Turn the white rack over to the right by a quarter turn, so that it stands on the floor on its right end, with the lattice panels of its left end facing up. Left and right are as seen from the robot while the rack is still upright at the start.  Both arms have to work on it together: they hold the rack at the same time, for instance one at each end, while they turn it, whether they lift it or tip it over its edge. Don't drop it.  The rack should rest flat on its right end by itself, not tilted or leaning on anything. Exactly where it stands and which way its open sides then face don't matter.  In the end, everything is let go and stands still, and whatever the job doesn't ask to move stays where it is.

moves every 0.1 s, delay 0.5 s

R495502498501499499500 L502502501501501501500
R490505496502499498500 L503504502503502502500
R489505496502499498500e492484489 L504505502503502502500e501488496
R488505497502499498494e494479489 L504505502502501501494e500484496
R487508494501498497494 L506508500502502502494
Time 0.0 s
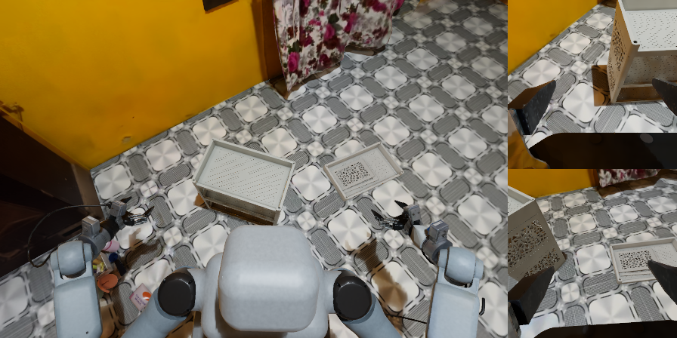C564 R619732326470558576593501536102e612701185 L391731329530557576593499464102e398700187

R485508494502498497500 L506507501503503502495
R486507495502499498500 L506506501503502502500
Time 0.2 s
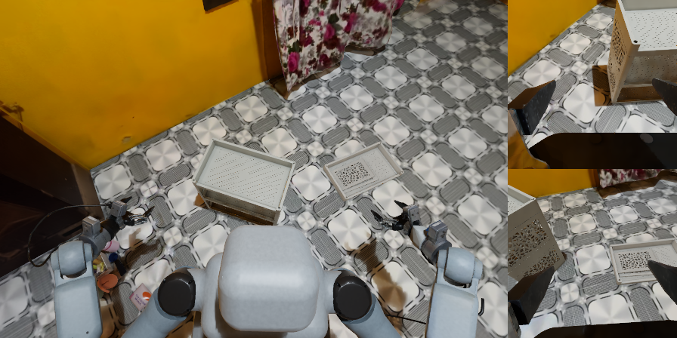C564 R618733325471557576593499536102e610700184 L391732329530556577593501463102e398699186

R486506495502499498500e489491491 L505505502503502502500
R486506495503498497500e489490491 L506506502503502502500e501498499
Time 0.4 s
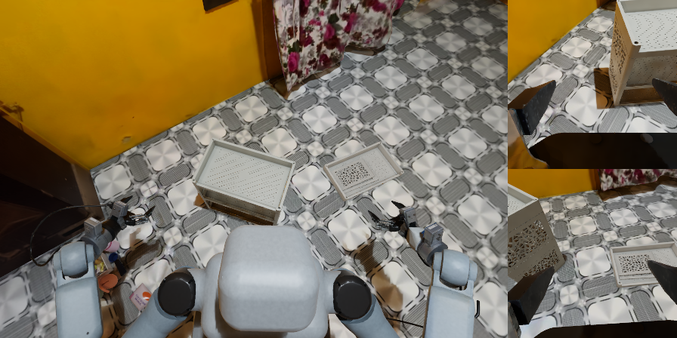C564 R616733325471556577593497537101e609698182 L391732330530555578593503462101e398698186

R485508494502498498500 L505506503503502502500e500498499
R488507495502499499500 L505506501502502502500
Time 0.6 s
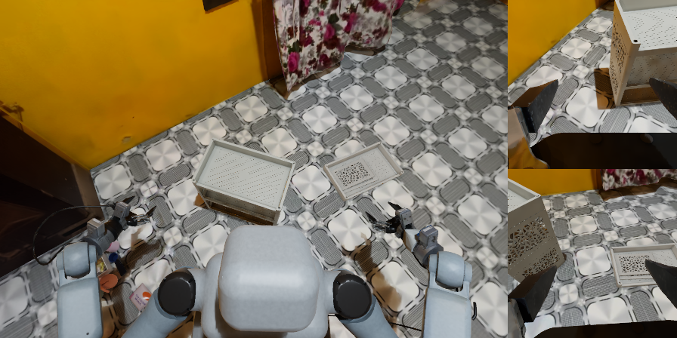C564 R613735324471556578592494538097e607697180 L393734330531554578592506460096e398697185

R488505496502499498495 L505505501503502502495
R487506496502499497495 L505505502503502502495
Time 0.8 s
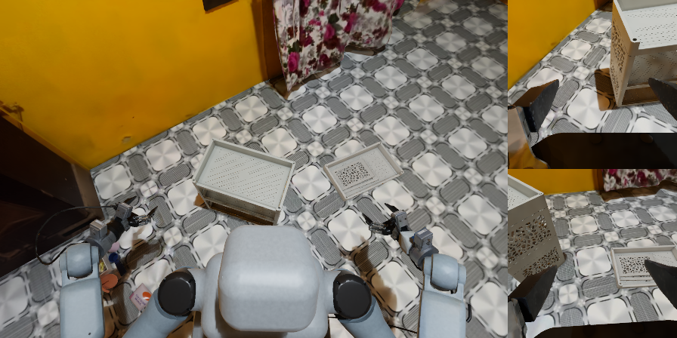C564 R611735324472554579592492539097e604696178 L393735330531553579591508459096e399697185

R485506495503498497500 L505506502503502502500
R485506495503498498500 L505505503504503502500
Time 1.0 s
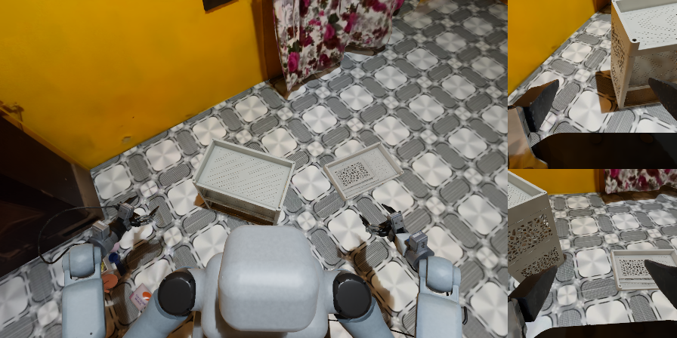C564 R608737322471554579591489540097e602695177 L394736331531551580590511458096e399697185

R486506495502499498500 L506505502504503502500
R486506496502499497500 L504506502503502502500
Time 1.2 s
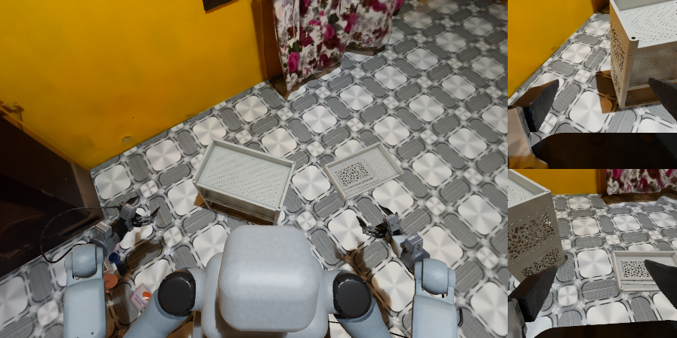C564 R606738322472553580591487540095e600695175 L395737331531550581589513457095e399697184

R485506496503498497500 L504506502503502502500
R487505496502498498500 L504504502503502502500
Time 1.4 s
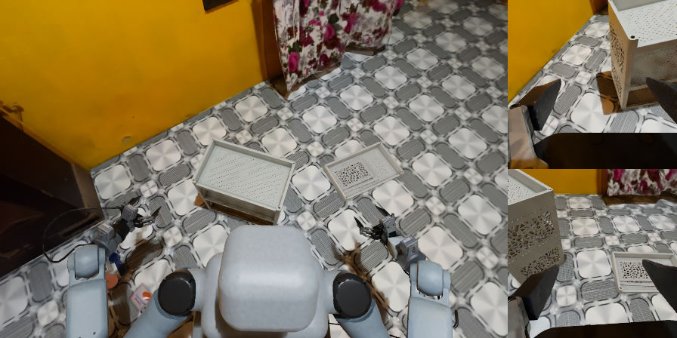C564 R603739321472552581589484541092e597695174 L396738332531549581589516456091e400698184

R488505496502499499495 L503505502503501502495
R487505496503499498495 L503505502504502502495
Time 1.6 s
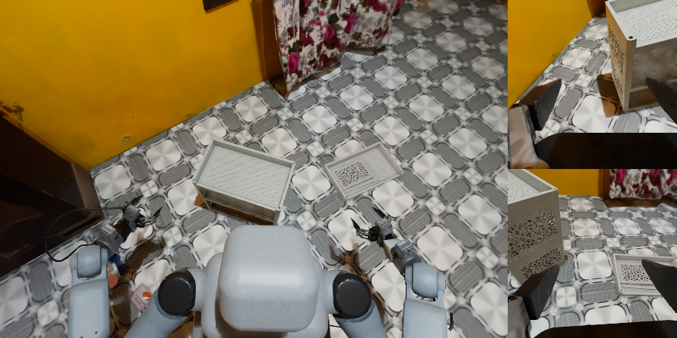C564 R600740320472551582589481542092e595695173 L397739332533548582587518454091e400698184

R486506496503498497500 L505505502504503502500
R486506496503498497500 L504506502503502502500
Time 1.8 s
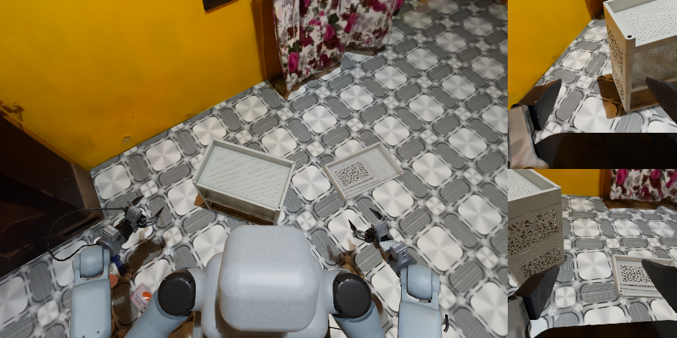C564 R598741319472550582588478543092e592695172 L398740332533546582586521453091e400699184

R486506496503499498500 L504506503503502502500
R485506495503499498500 L504506503504502502500
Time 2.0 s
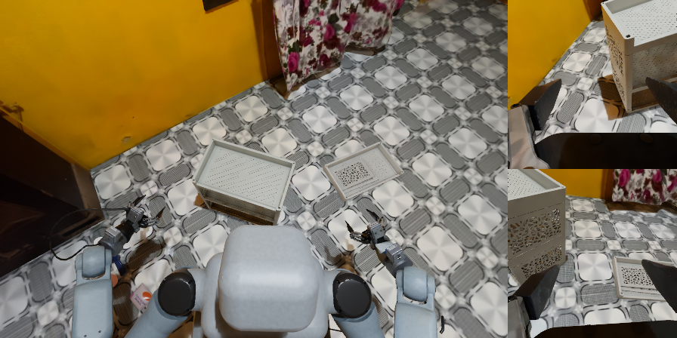C564 R596742319472549583587476543091e590695171 L398741333533545583585523453090e400700184

R485505495503498498500e492490496 L504506502504502502500
R490504497e499487498 L503504501502501501500
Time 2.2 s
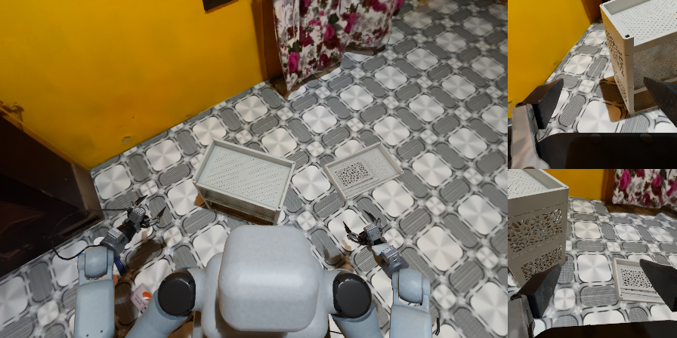C564 R594743318472548583586473544088e588695170 L399742333534544583584526452087e401700184

R490506496501499498495 L502504502503501502495
R487505497502498496495 L503504502504502503495
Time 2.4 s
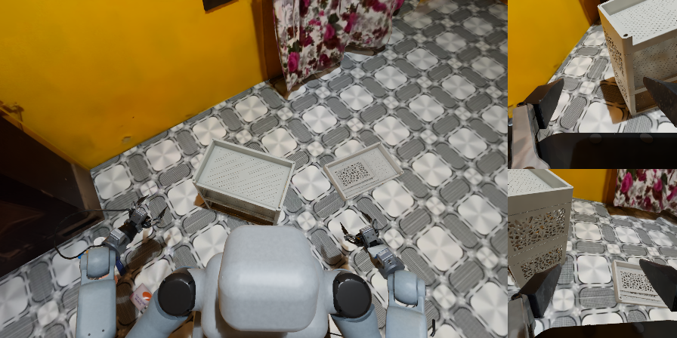C564 R590744317473546584585470544088e584695169 L400744334535542584582529451087e401702185

R485505496503498497500 L505505502504503502500
R486505496504498498500e498487498 L504505503504503502500
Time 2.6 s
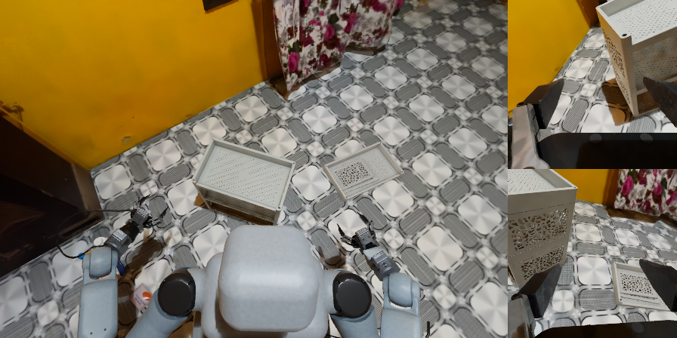C564 R588745317472544585583467544088e582694168 L401745334536540584581532451087e401702185

R486505496503499498500e502483498 L504506503504502502500
R485508495502498497500 L504506502504502503500
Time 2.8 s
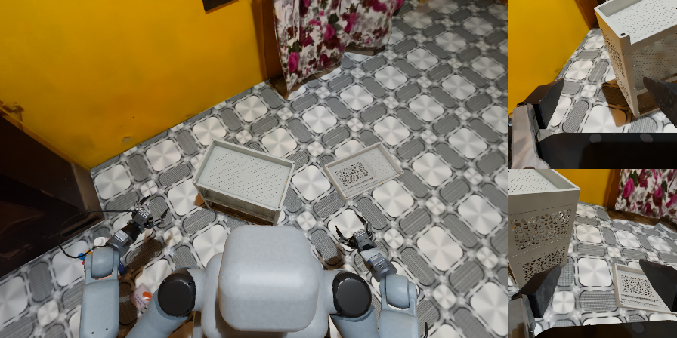C564 R586746316472544585582465545087e581692167 L402745335536539585580534451086e401703185

R486505497503498498500 L504505502503502502500
R488505497503499498494e502489500 L504505502503502502495
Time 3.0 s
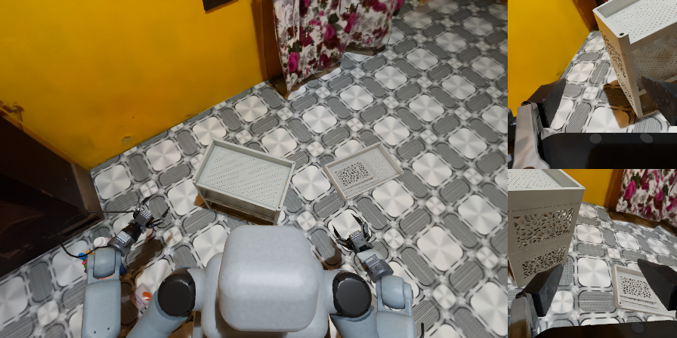C564 R583747315472543586580461545084e580691167 L403746335537537585578537450082e401704185

R487504497503499497494e506486500 L504505502504503503495
R484507495502497497500 L505505503505503503500
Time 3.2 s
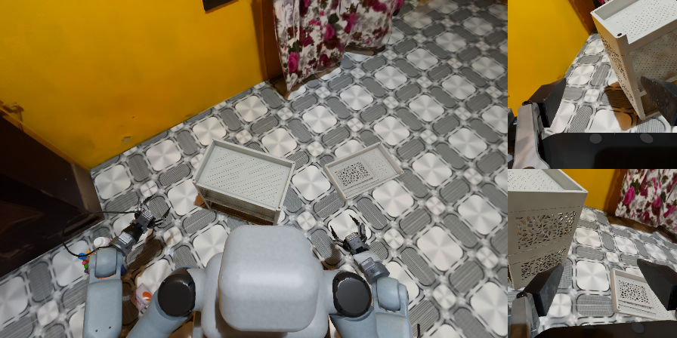C564 R582748315473541587580459545084e579690166 L403747335538536585577539450082e401705185

R484505496503497498500 L504505503505502503500
R486505497504498498500e503494500 L505505503504502502500
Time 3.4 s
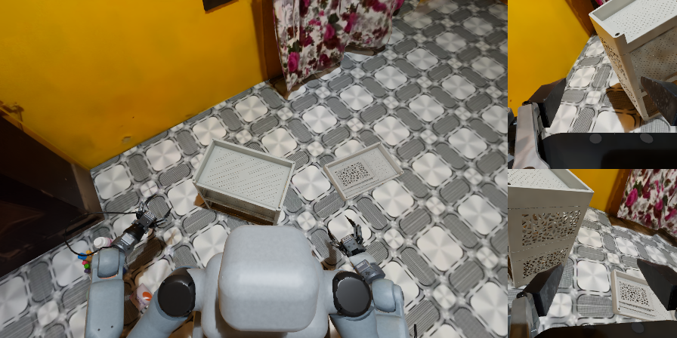C564 R578749314472540587577456545084e579688166 L405749336538534586575543449082e401706186

R487505497504499497500e507491501 L504505502504503502500
R490506496 L502503502503502502500
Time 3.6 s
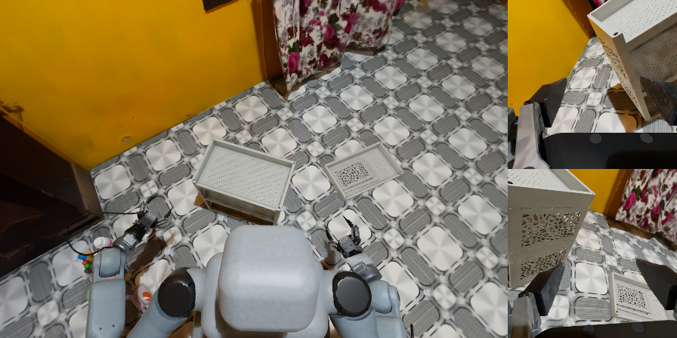C564 R576750313473539588576452545079e579686166 L406750336540533586573546449079e401707186

R490504497502499499495 L502504502503501502495
R489504498503498497495e505497501 L505504502504503503495
